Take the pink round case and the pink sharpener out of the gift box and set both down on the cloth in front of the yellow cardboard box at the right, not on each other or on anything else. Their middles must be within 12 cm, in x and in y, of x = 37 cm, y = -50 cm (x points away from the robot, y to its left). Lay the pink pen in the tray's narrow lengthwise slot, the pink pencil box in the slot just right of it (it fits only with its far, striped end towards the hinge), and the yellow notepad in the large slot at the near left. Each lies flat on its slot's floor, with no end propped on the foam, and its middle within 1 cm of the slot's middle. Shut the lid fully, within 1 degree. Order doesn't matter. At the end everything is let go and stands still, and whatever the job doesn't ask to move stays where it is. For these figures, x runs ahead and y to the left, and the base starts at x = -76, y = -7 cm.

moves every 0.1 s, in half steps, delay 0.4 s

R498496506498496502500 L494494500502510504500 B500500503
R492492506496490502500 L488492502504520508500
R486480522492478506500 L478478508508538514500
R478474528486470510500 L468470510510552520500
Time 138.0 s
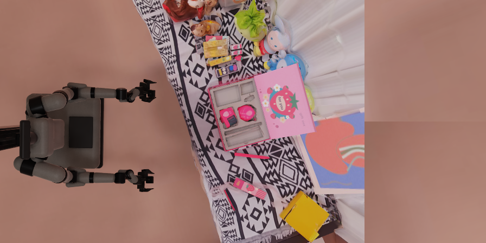C591 R464999150573566484499477403089e347999165 L467999292575565512496522402089e349999284

R470468538482462512500 L464460514512562522500
R466462544480456514500 L466452520514566522500
R464458546478452516500 L466450518514568522500
R466456544476452516500 L466450518514566522500
R472448542478452512500 L466450518514566522500
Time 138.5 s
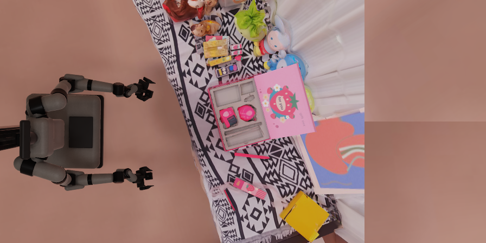C591 R462999157572569492515472405089e345999159 L461999292568573492465523409089e346999299

R472448542478452512500 L466450518514566522500
R470452540476452514500 L466450522514566520500
R470450542476452512500 L466454528516564522500
R474446540478454512500 L464456526516564522500
R474446540478454512500 L466452522514564522500
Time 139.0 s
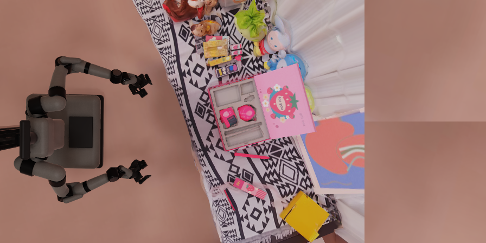C591 R454999172563577509556463425089e345999143 L452999293539585466416518448089e347999320

R476444542478454512500 L468452522514564512500
R476442546480452510500 L472452522512564502500
R478442550480450510500 L468456518512566494500
R476444548480450510500 L468458524514566488500
R476444548480452512500 L468456524512566486500e500450512
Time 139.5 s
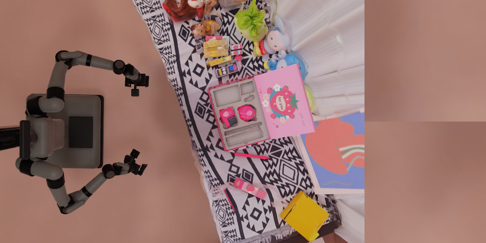C591 R445999185546587517585463462089e353999133 L442999296501593464400504506089e352999325

R476444548480452512500 L470452524512566486500e504446508
R474446550480452510500 L472450526512566486500
R475446554482452510500 L472452524512566486500
R473448554480452512500 L470458522514566486500
R475448552480452512500 L472456522512564486500e502454502
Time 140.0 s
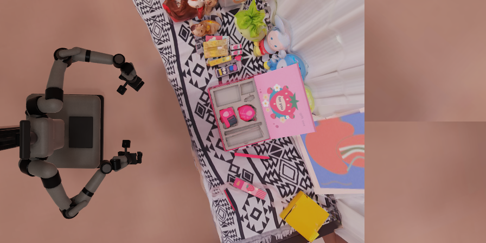C591 R438999197529594519595470502089e360999131 L433999298490596474419507558089e353999327

R475450552482452512500 L474450522512566484500e500448502
R474454550482454512500 L476444518510566484500
R478462540484462510500 L476452520512560486500
R480470534486468508500e526456532 L478456510508558486500
R486482518492480506500e516454522 L484470508506540490500
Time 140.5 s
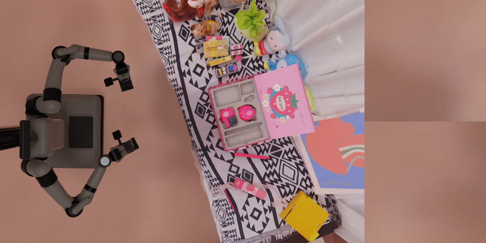C591 R430999211509599510586487549089e369999137 L424999303491599490474507596089e353999328

R494486510494490502500 L490480510504522494500
R502492504 L498486506502510496500
L498494502
R494504496
R496502496 L502498500
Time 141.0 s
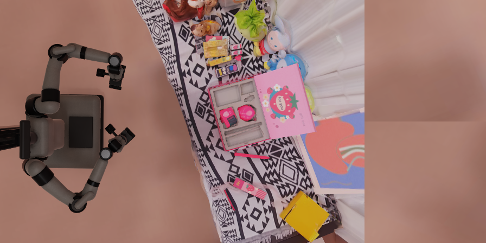C591 R426999220501600500571499571089e375994144 L418999306499600499521501598089e351996329

R498502496 L502498500
L502498500
hold
hold
hold
R498486500e500486498 L500486502e500484500
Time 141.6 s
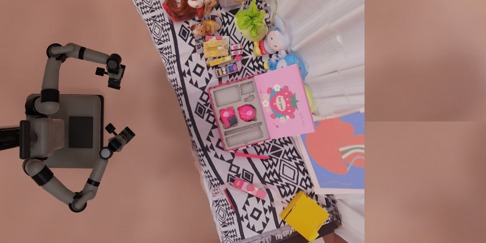C591 R426999221501600500570499571089e376994145 L417999306500600499524501597089e351993329

R500472500e500474498 L502472500e500470500
R502462500e500464498 L506460504e502462500
R502462498e500462498 L508456506e502462502
R502464498e502462496 L504460506e502462504
R502478498e502476496 L504476506e502476506
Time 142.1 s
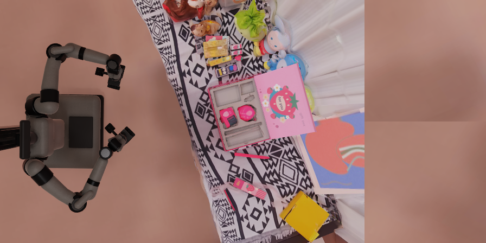C591 R426999221501600500570500572089e376993145 L417999306499600499525501597089e351993329

R504492498e504490494 L506488506e504490510
Re506498494 L502498504e504498512
Re506498494 L500502504e504500512
Re506498494 L500502504e504500512
Re506498494 Le504500512
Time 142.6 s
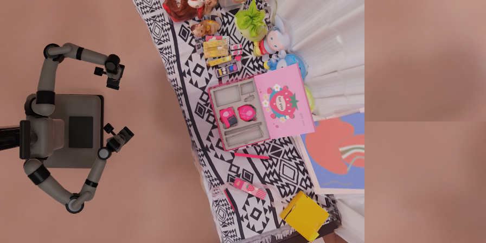C591 R426999221501600499569500572089e375985145 L418999306500600500525500597089e350984328

Re506498494 Le504500512
Re506498494 Le504500512
Re506498494 Le504500512
Re506498494 Le504500512
Re506500494 Le504500512
Re506500494 Le504500512
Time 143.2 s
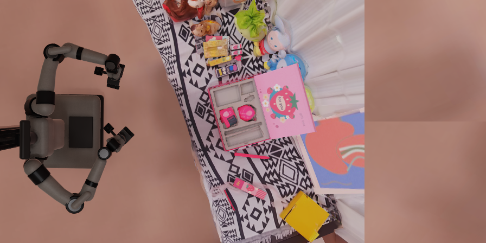C591 R426999221501600499569500572089e375985145 L418999306500600500524500597089e350984328

Re506498494 Le504500512
Re506498494 Le504500512
Re506498494 Le504500512
Re506498494 Le504500512
Re506498494 Le504500512
Re506498494 Le504500512
Re506498494 Le504500512
Re506498494 Le504500512
Re506498494 Le504500512
Re506498494 Le504500512
Re506498494 Le504500512
Re506498494 Le504500512
Re506498494 Le504500512
Le504500512
Le504500512
Le504500512
Le504500512
B505499501
B510498503
B514497504
B518496504
B519496505
B519496505
B519496505
B519496505
B519495505
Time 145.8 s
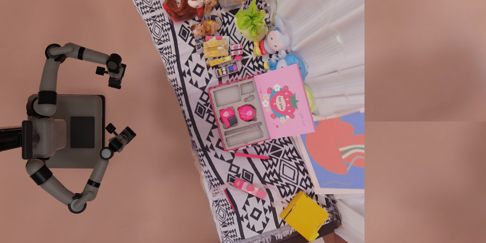C591 R429999221501600500569500572089e379985145 L420999306500600500524500597089e353984328

B519495505
B519495505
B519495505
B519496505
B519496504
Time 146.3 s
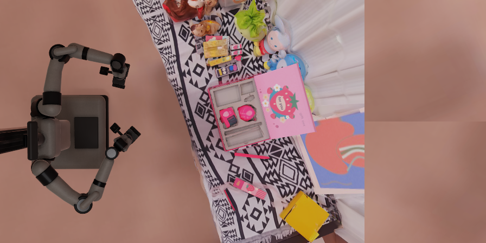C591 R435999222501600500568500573089e386985145 L425999307500600500522500597089e357984327

B519496505
B518495505
B518495505
B518495505
B519495505
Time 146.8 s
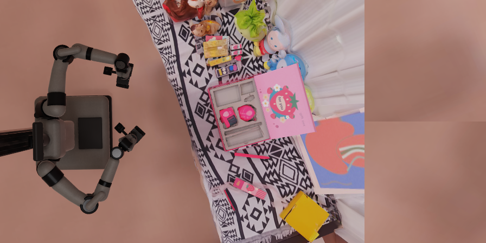C591 R441999222501600500567500574089e393985145 L430999307500600500521500598089e362984326

B519496505
B519496505
B519496505
B519495505
B519495505
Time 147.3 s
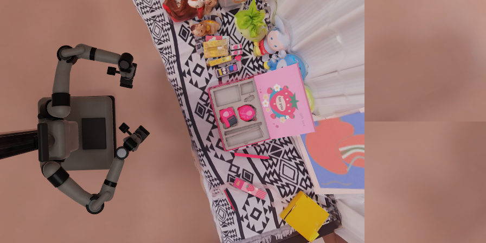C591 R447999222501600500566500575089e400985145 L435999307500600500520500598089e367984326

B519495504
B519495504
B519496505
B519496505
B519496505
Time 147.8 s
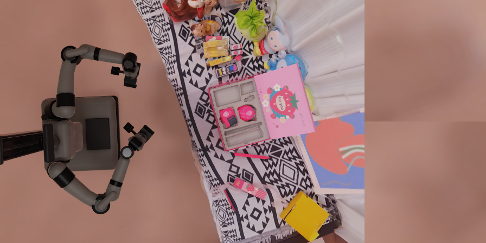C591 R454999223501600500565500576089e408985145 L440999308500600500518500598089e372984325

B519495505
B519495505
B519495505
B519495505
B519495505
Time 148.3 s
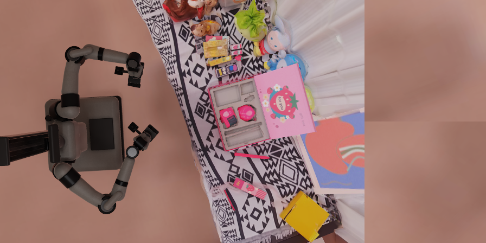C591 R459999224501600500564500577089e414985145 L445999308500600500517500599089e376984325

B519495505
B519496505
B519496505
B518496505
B518495505
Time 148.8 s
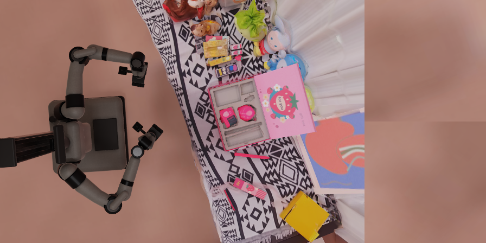C591 R466999224501600500563500578089e422985145 L450999309500600500516500599089e381984324

B518495505
B519495505
B519495504
B519496504
B519496505
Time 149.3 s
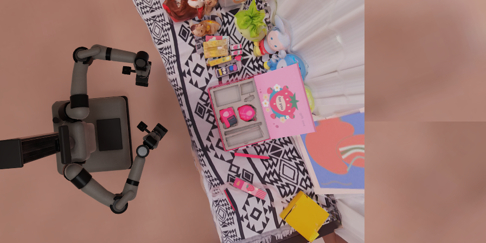C591 R471999225501600500562500578089e429985145 L455999310500600500514500599089e385984324

B519496505
B519495505
B519495505
B519495505
B519495505
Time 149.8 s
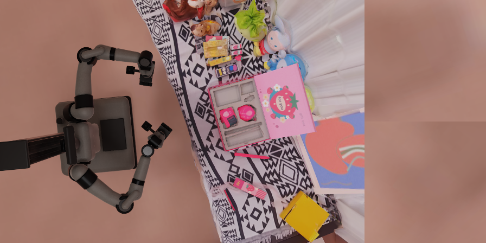C591 R478999226501600500561500579089e436985145 L460999310500600500513500599089e391984324

B519495505
B519495505
B519496505
B518496505
B518496505
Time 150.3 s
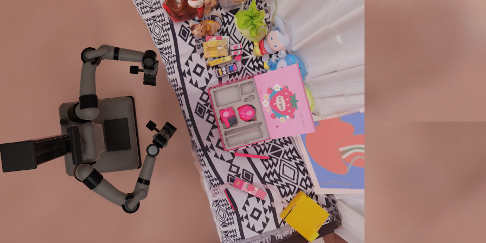C591 R484999227501600500560500580089e444985146 L465999311500600500512500599089e396984324

B518495504
B519495505
B519495504
L506498503 B520495505
L509500507 B520496504
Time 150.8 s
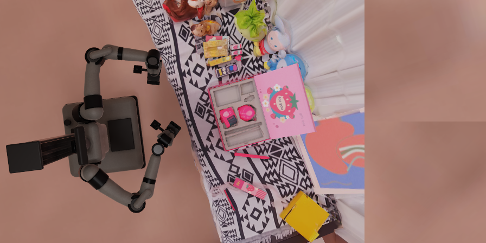C591 R490999228501600500559500581089e450985146 L469999312500600500510500599089e400984324

L515500510507498497500 B521496504
L518500513507498495500 B523495504
L522500514505496495500 B521495503
L526500514505496493500 B524495503
L526500514505496493500 B523495502
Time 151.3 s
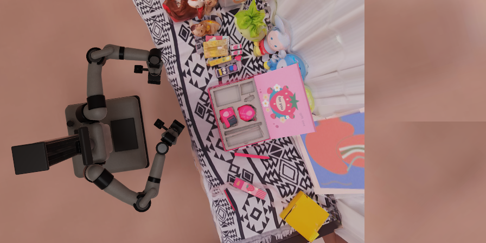C591 R495999230501600500557500582089e457985147 L470999312497600497509503600087e402983324

L528500517507496493500 B521495501
L527500519507496493500e510506500 B520495499
L527502521505496495500 B524495498
L532498526510494492500e512510500 B524494496
L526498515507496493500 B524495497
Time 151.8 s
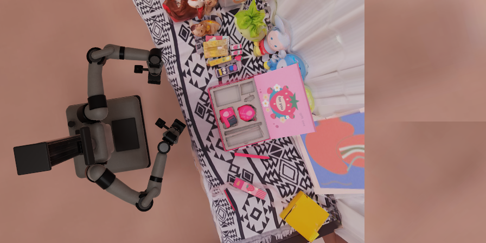C591 R496999231501600500556500583089e459985148 L470999312496600497509504600086e402983324

L531496518508496491500e514510500 B522495497
L540498517508496489500e518514499 B524495499
R510502500 L552496519510498488500e524518500 B524495501
R500500500500500500500 L500500500500500500500 B480504500
R500500500 L500500500500500500500 B477505498
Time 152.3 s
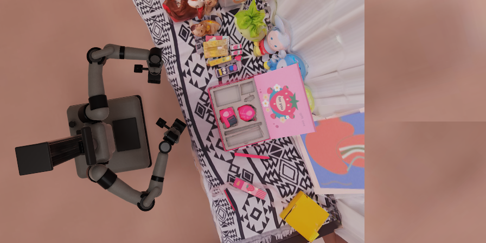C591 R497999232500600500555501583088e462985148 L469999312495600496507504600087e402982324

L488500488 B477505498
L481502491 B481505499
L492506497 B489503500
L495506495 B495502500
L495506495
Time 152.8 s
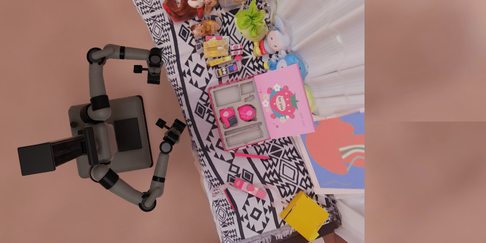C591 R495999231498600499554502584088e463985148 L466999311493600495508506600088e402981323

L497506495
L496504497
hold
hold
L498504500
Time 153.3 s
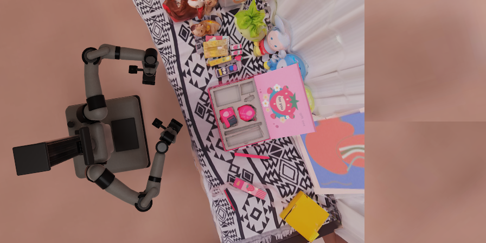C591 R492999231498600499554502584088e459985148 L461999310492599494508506599088e397980323

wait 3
R486504498 L489504496502498498500
R472504495 L479504492505498495500
R453506492 L470504487506492489500
R443508488500500498500e478468486 L461504489510490488500
R451508488e478464488 L463506494509492493500
R465502490 L474504500507492493500
R487500496 L494502501503494494500
R490506496 L500496500
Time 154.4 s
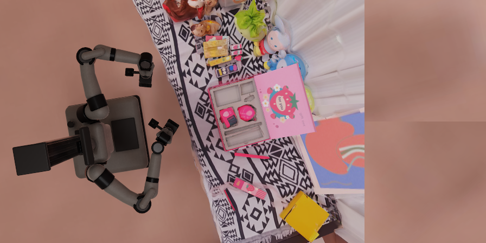C591 R486999231499600500554501584088e457983146 L456999307496600496507504600088e390975323

R494508497 L508496503
R496506497 L508498503
R496506499 L509498506
R498504500 L510498504
R498504500 L507498505
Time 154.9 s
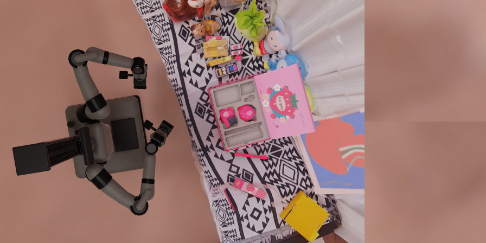C591 R480999229501600500554500584088e454979144 L450999306497600499503501600088e384967320

L506500503
hold
hold
hold
hold
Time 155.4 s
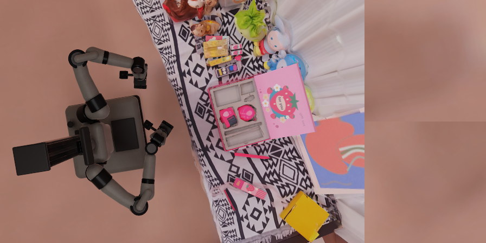C591 R480999229500600500554500584088e454978144 L451999306498600500503500600088e383967319

hold
R500488500e498488498 L500488500e498488500
R500474500e498474498 L500474500e498474500
R504464501e500464498 L488474498e498464500
R506462499e505462497 L481484495497500506500e501464504
R508462499e509462495 L485480493e502462511
R506470501e511468496 L491480494e502468513
R504468501e511466496 L496472497e504466513
R504478501e513474494 L491488494e505476517
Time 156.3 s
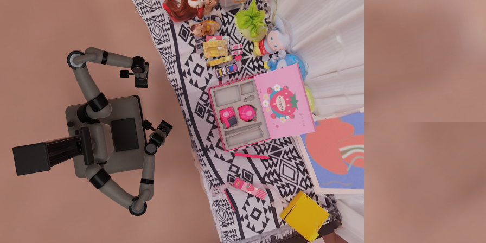C591 R479999229499600499555501584088e453975145 L453999307501600501502499600088e383963318

R504482501e513480494 L493490495e504480515
R504476501e513474496 L495482495e504474515
R504480501e513478496 L494486497e504478515
R506468501e511468496 L494474499e504466513
R506462501e511462496 L496468501e502460513
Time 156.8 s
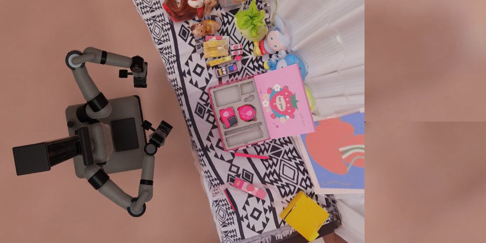C591 R479999229499600499555501584088e452969145 L452999307500600500502500600088e383958317

R506470501e513468496 L494480501e504468515
R504480501e513478496 L490492496e505478517
R504476501e513474496 L492484497e504474515
R504478501e513476496 L492486497e504478515
R506468501e513466496 L494474497e504466515
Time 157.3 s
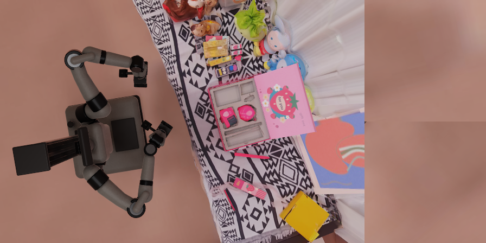C591 R479999229499600499555501584088e452966145 L452999307501600501502499600088e383954317

R506476501e513476496 L498480500e504474513
R506468503e511468496 L496474501e504466513
R504462503e511462498 L496468501e504462511
R504470503e511468496 L492480499e504470513
R504466503e513464496 L490478496e504466515
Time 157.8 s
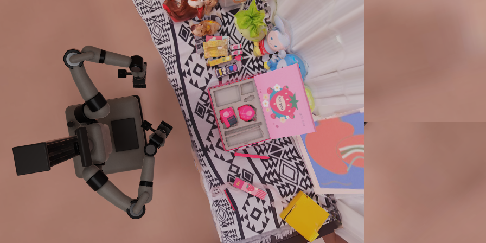C591 R479999229499600499555501584088e452962144 L452999306500600499503501600088e383950318

R504476501e513474496 L494482499e504474513
R504466501e511466496 L496474499e504466513
R506462501e511462496 L498466502e504460511
R506470501e513468496 L494478499e504468513
R504480503e513478496 L489492496e504478515
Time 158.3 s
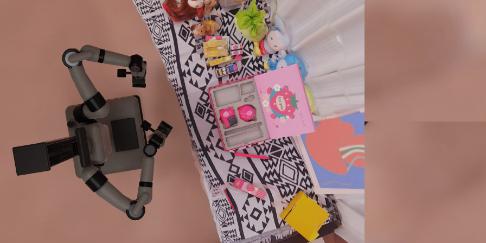C591 R479999229499600499555501584088e452956144 L452999306500600499503501600088e383945318

R502476502e513474496 L490486496e504474515
R504478503e513478496 L492488497e504478515
R506468501e513466496 L498472498e504466513
R504462501e511462496 L498466500e504460513
R504470503e513468496 L492480499e504470515
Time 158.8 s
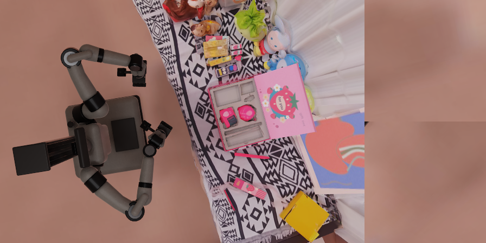C591 R479999229499600499555501584088e452952145 L453999307501600501503499600088e383940318

R506480501e513478496 L489492494e503478517
R504476501e513474496 L494482497e504474515
R504480503e513478496 L494486497e504476515
R504468503e513466496 L494474497e504466515
R506476501e511474496 L496482499e502474513
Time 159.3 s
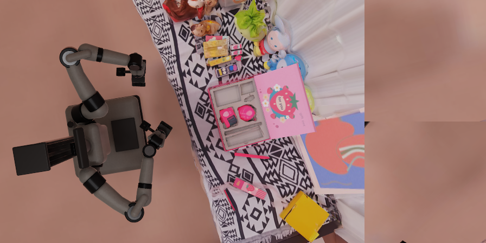C591 R479999229499600499555501584088e452947145 L452999307500600500502500600088e383936317

R506470501e513468496 L494478499e504468515
R504476503e513474496 L492484497e504474515
R504468503e513468496 L498474500e504468513
R502478502e513476496 L491486494e504474515
R504468501e513466496 L492476497e504464515
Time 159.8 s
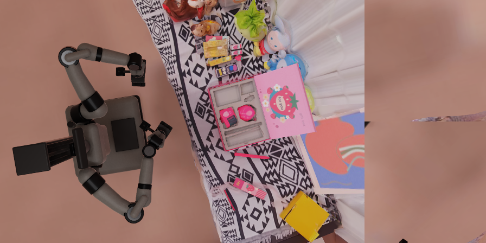C591 R479999229499600499555501584088e452943145 L452999307500600500502500600088e383931317

R504476501e513474496 L496480497e504474515
R506468503e511466496 L496474497e504468513
R504462503e511462498 L496466499e502462513
R504470503e511468496 L494478499e504468513
R504480501e513478496 L490492496e504478515
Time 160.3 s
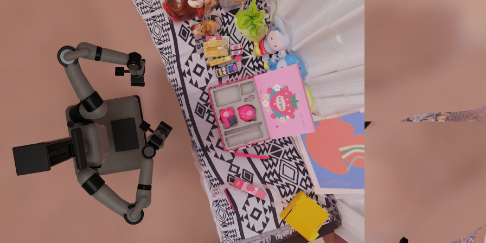C591 R479999229499600499555501584088e452939144 L452999306500600500502500600088e383927318

R504476501e513474496 L494484499e504474515
R504480503e513478496 L492488497e504478515
R506468503e513468496 L496474497e504466513
R506462503e511462496 L498466500e502460513
R504470503e513468496 L492480501e504468515
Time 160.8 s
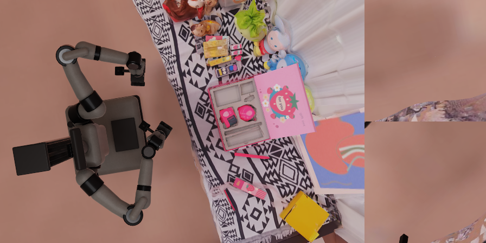C591 R479999229499600499555501584088e452934145 L452999307500600500503500600088e383922318

R504478503e513478496 L489492496e503478517
R504474501e513474496 L492482497e504472515
R504478501e513476496 L492486497e504476515
R504468501e513466496 L496474497e504466515
R506476503e513474496 L498480500e504474513
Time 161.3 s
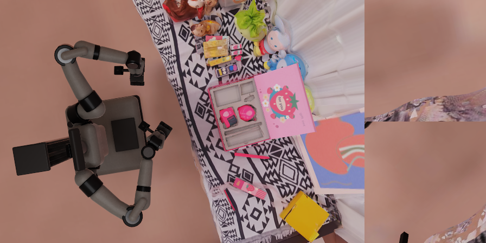C591 R479999229499600499555501584088e452929145 L452999307500600500502500600088e383918318

R504468503e511468498 L496474499e504466513
R504462503e511462496 L498468502e502462511
R504470503e511470496 L494478501e502470513
R504466501e513464496 L490478496e504466515
R504476501e513474496 L492484497e504474513
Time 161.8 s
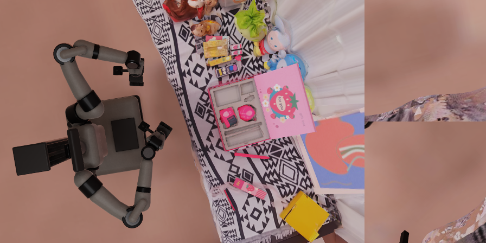C591 R479996229499600499555501584088e453925144 L452996306500600500503500600088e383914318

R504468503e511466496 L496474499e504466513
R504462503e511462498 L498466502e502460511
R504470503e513468496 L494478499e504468513
R504480503e513478496 L489492494e504478515
R504476503e513474496 L492484497e504474515
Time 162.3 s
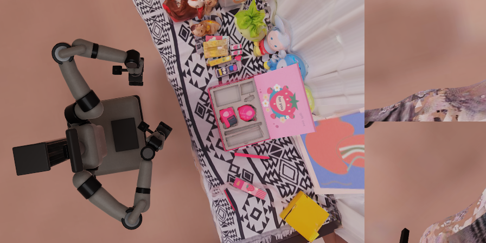C591 R479991229499600499555501584088e452920144 L452991306500600500503500600088e383909318

R504480501e513478496 L492488497e504478515
R504468501e511468496 L496472497e504466513
R506462503e511462496 L498466500e502460513
R506470501e513468496 L494478499e504468515
R504478503e513478496 L491492494e505478517
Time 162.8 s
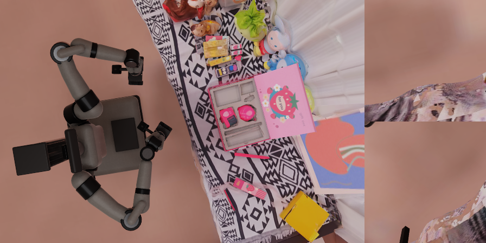C591 R479987229499600499555501584088e452916144 L451986306499600499502501600088e383904318

R504474503e513474496 L492484497e504474515
R504478503e513476496 L492488497e504478515
R504468501e513466496 L492478497e504468515
R506476501e511474496 L496482499e502474513
R506470503e513468496 L494478499e504468515
